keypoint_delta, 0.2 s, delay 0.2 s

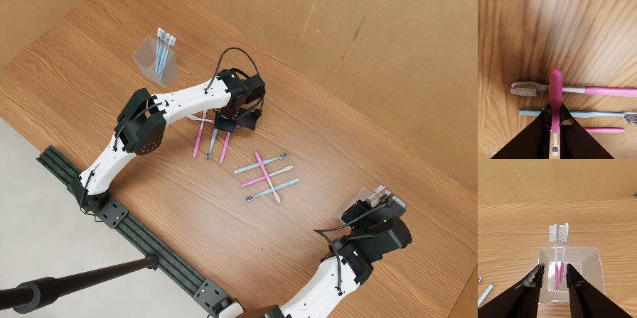R 351 782 79, 49 65 58, 75 2 -66, 24. L -38 923 366, -13 99 1, -19 -1 -98, 11. Camera 946, 1 97 26, 100 -1 0

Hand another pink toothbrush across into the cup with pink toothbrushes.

R442475483492463541529484496 L491435511534502509522501488
